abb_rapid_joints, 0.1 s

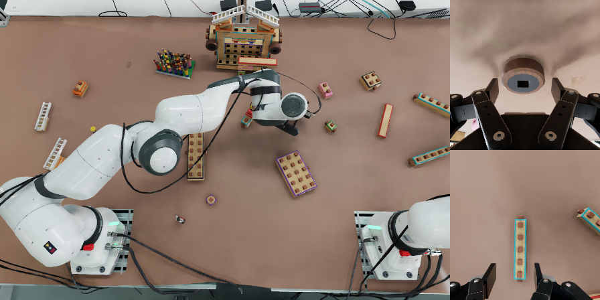R joints -3 14 -26 -113 -3 126 94, 513 -822 207, -9 -14 -99, -86 51 1, 51. L joints -42 81 -40 -44 72 135 122, 493 -223 20, 44 -25 -87, 50 87 0, 70. Camera -49 58 1044, 33 1 -95, 1 -100 -1
T_ROB_R: MoveAbsJ [-2.8,13.8,-25.9,-113.3,-3.5,126.0,94.5], vmax, fine, tool0;
T_ROB_R: g_MoveTo 51.1;
T_ROB_L: MoveAbsJ [-41.8,81.1,-39.8,-43.7,71.9,134.5,122.1], vmax, fine, tool0;
T_ROB_L: g_MoveTo 70.0;

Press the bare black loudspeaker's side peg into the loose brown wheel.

T_ROB_R: g_MoveTo 51.0;
T_ROB_L: MoveAbsJ [-41.5,81.0,-40.1,-44.1,71.3,134.8,122.9], vmax, fine, tool0;
